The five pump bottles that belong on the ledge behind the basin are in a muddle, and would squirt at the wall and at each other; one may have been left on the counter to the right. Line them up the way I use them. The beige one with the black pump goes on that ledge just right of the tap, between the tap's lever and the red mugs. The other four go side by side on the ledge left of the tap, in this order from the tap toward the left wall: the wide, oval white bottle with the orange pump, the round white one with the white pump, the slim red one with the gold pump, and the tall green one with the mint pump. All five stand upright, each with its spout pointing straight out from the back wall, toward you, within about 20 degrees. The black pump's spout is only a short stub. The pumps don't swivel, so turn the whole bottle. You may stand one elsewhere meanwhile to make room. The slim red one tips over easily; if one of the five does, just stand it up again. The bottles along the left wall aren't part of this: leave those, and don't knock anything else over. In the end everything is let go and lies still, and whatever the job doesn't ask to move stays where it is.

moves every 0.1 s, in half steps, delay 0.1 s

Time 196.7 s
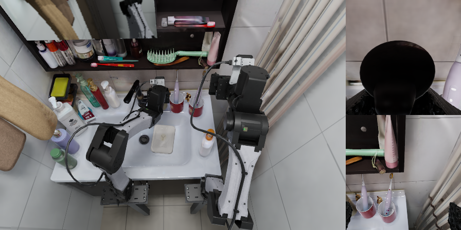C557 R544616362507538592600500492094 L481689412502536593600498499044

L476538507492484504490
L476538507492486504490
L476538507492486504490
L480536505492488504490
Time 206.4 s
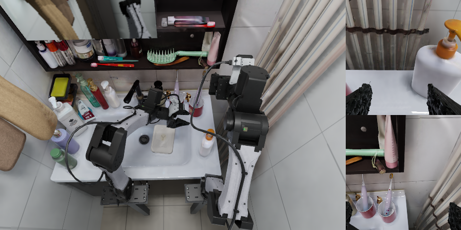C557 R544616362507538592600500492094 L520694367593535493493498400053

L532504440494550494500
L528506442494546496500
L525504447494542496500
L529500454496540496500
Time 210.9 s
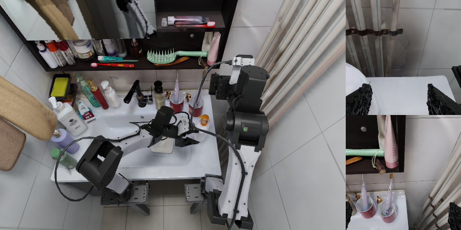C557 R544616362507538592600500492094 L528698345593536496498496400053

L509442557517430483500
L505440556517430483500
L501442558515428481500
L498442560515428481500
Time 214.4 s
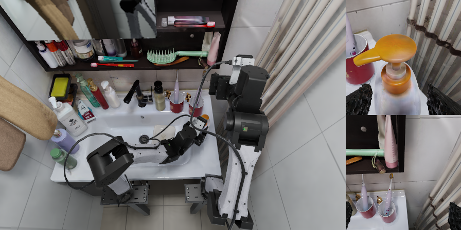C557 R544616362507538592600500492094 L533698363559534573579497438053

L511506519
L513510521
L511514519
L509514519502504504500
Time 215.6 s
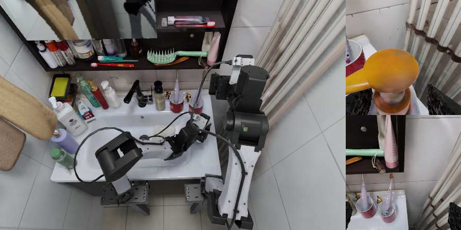C557 R544616362507538592600500492094 L537699367560533573578496438053

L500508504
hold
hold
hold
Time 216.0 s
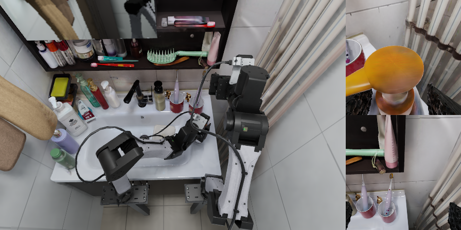C557 R544616362507538592600500492094 L537700368560534572577497437053

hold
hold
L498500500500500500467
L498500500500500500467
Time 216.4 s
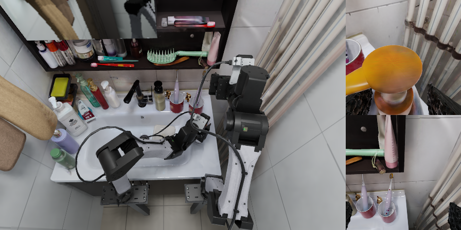C557 R544616362507538592600500492094 L537700368561534572577498436045

L498500500500500500483
L500500498500500500490
L498500498500500502490
L498500500500500502491
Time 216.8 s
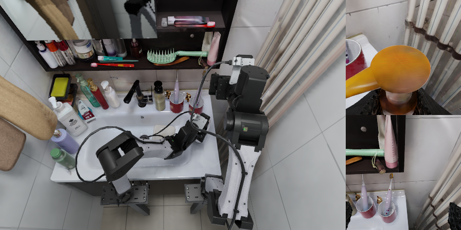C557 R544616362507538592600500492094 L537700368561534572577498436030

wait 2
L500492498
L500484500500500500490
L500474498
L500464498
L498466498
L496468498
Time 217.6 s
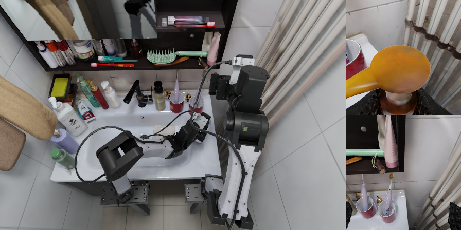C557 R544616362507538592600500492094 L537700368560536572577498436030

L496468498
L498468498504500494490
L498468498504500494490
L498466498504500494490
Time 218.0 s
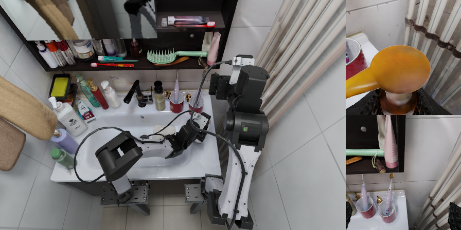C557 R544616362507538592600500492094 L537700368560536571577498436030

L500468498504500494490
L502468500504500492490
L504470502505500490490
L506470502507500490490
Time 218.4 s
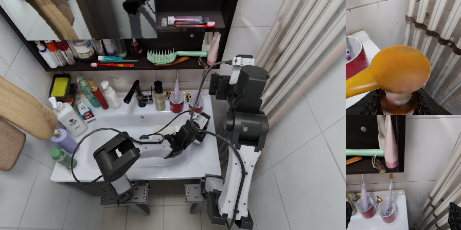C557 R544616362507538592600500492094 L536700367559538571577499436030

L506472502507500490490
L506474504504498492490
L506478504504498492490
L506480504504498492490
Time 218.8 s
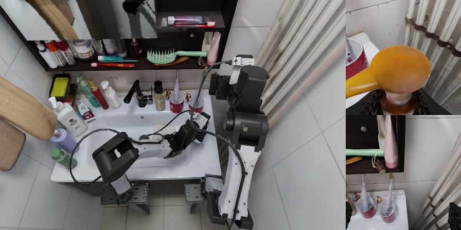C557 R544616362507538592600500492094 L536699367560537571577499436030

L506482504504498492490
L504484504504498494490
L502488504
L500494504
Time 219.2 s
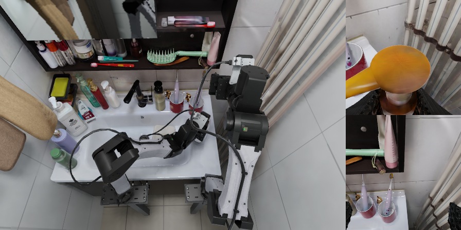C557 R544616362507538592600500492094 L537697367561535572577498436030

L500496504
hold
hold
hold
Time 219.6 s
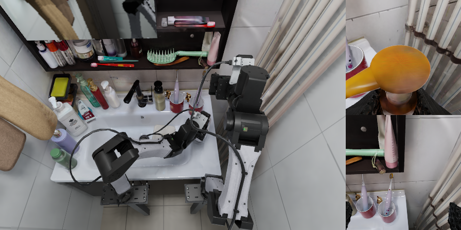C557 R544616362507538592600500492094 L537696368560533572577498437030

hold
hold
L496500502498488500490
L492498502498474502490
L488498503496462502490
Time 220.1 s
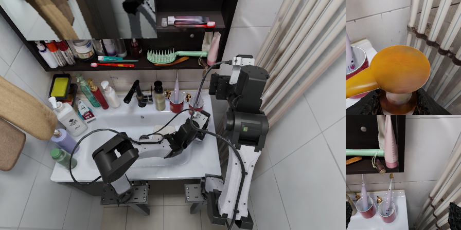C557 R544616362507538592600500492094 L536694369557532576580498440030

L484510501492456506490
L478528503489450509490
L469546508487446515490
L471562508485444519490
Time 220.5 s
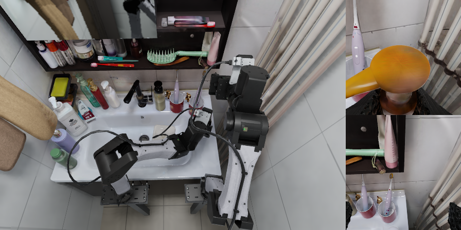C557 R544616362507538592600500492094 L537687369545527585589494455030

L473576508483442523490
L476580507485442523490
L476578505487442523490
L474578502488446525490
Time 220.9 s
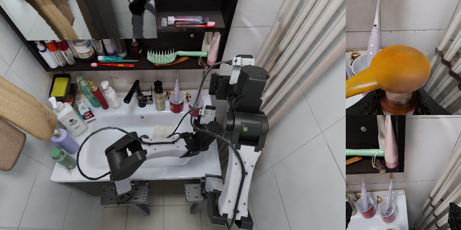C557 R544616362507538592600500492094 L538687371524530592597490478030

L472576502488450527490
L466576498490456527490
L464576496490460531490
L462576494490462533490
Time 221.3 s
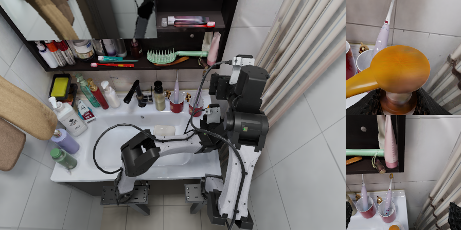C557 R544616362507538592600500492094 L541688373506532594599486499030

L463572490492472536490
L455568487494480538490
L451564483494486540490
L455558487496488538490
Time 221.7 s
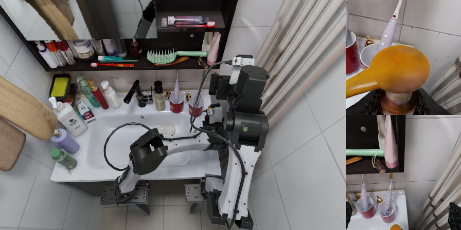C557 R544616362507538592600500492094 L541691374497535593598485509030

L461554488496490538490
L465552490498492536490
L467548490496494536490
L471534490496496530490
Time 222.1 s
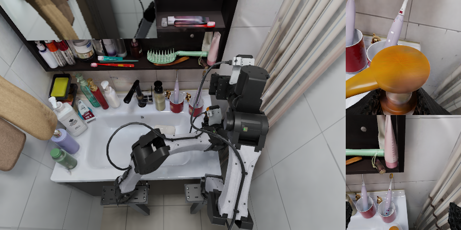C557 R544616362507538592600500492094 L540694373493535593599489512030

L473522490497498524490
L476514493497498518490
L482512495497500514490
L486512495497500512490
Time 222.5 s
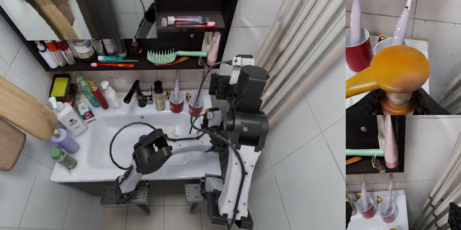C557 R544616362507538592600500492094 L537696372488535593599497513030

L490510495498500508490
L494508498498500506490
L496504498
hold
